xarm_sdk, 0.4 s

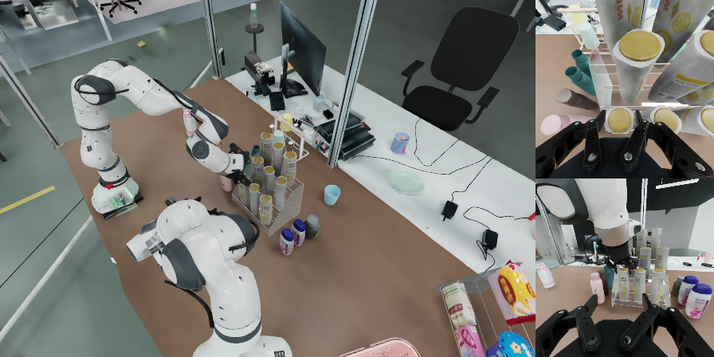R 235 44 231, 95 20 -22, 21 -98 0, 88. L 449 88 193, 52 1 -85, 3 -100 0, 62. Camera -54 -692 1262, 42 51 -76, 78 -63 0
right.set_servo_cartesian([235.4, 43.8, 231.1, -179.2, -77.3, 11.3])
right.set_gripper_position(850)
left.set_servo_cartesian([449.0, 88.1, 192.7, 179.9, -31.3, 1.9])
left.set_gripper_position(603)

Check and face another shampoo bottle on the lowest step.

right.set_servo_cartesian([235.3, 43.5, 231.1, -179.4, -77.2, 11.5])
left.set_servo_cartesian([428.2, 82.6, 232.9, 180.3, -30.5, 0.6])
left.set_gripper_position(607)
